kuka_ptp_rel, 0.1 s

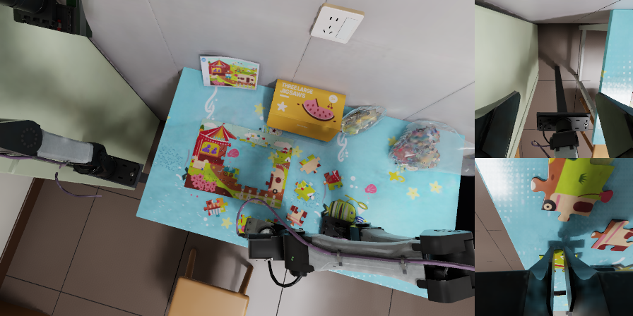R joints 106 86 47 -51 0 16, -63 -212 29, 1 1 -100, 100 -1 1, 10. L joints 11 86 110 -86 6 9, 281 442 303, 48 -2 -88, 1 -100 2, 87. Camera -10 -35 832, 18 5 -98, 26 -97 0

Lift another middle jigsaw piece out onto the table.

R: PTP_REL {A1 0.05, A2 0.34, A3 -0.40, A4 0.68, A5 0.00, A6 0.05}
R: GRIP(5.8)
